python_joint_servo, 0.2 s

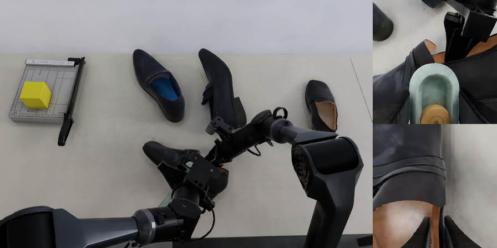R joints 12 119 -60 59 61 -79, 289 -90 40, -22 71 -67, 64 -41 -65, 13. L joints -72 105 -62 57 44 -70, 234 -42 114, 64 -14 -76, -57 -75 -34, 42. Camera -11 3 859, 47 -5 -88, -4 -100 4
right.servo_j([0.207, 2.084, -1.052, 1.033, 1.064, -1.374])
right.gripper.move(0.013)
left.servo_j([-1.264, 1.836, -1.074, 1.001, 0.769, -1.224])
left.gripper.move(0.042)

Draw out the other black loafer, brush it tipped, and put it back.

right.gripper.move(0.000)
left.servo_j([-1.117, 1.744, -0.991, 0.870, 0.677, -1.085])
left.gripper.move(0.000)
